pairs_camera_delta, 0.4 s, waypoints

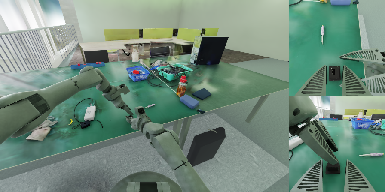R -83 136 798, -40 -8 91, 90 -23 38, 69. L -99 109 812, 44 61 66, 44 49 -75, 47. Base. Camera 608, 1 -84 -54

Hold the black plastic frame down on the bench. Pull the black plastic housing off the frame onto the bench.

R: position x=-4 y=+4 z=+4 rotation rx=+0.0 ry=+0.0 rz=-0.1 grip=-1 | L: position x=-2 y=+5 z=+5 rotation rx=-0.1 ry=-0.2 rz=+0.1 grip=-1 | base forward=+0 left=+0 turn_left=+0.0
